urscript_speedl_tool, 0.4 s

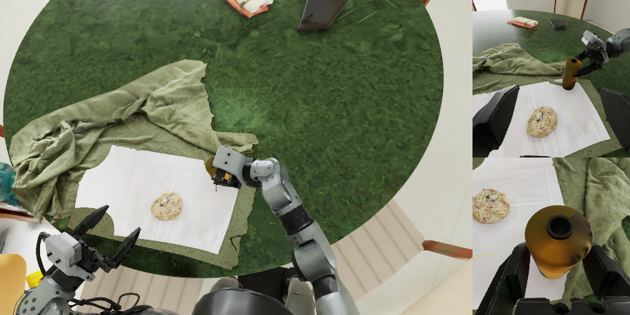R -104 625 208, -78 56 26, 32 1 95, 48. L -273 486 61, 51 24 82, 85 -5 -52, 82. Camera 712, -9 93 36, 100 9 0

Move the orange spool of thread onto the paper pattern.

speedl(in_tool([-0.002, -0.002, 0.001, 0.00, 0.00, 0.01]), a=5) # right
rq_move(0) # right
speedl(in_tool([0.000, 0.000, 0.000, 0.00, 0.00, 0.00]), a=5) # left
rq_move(0) # left
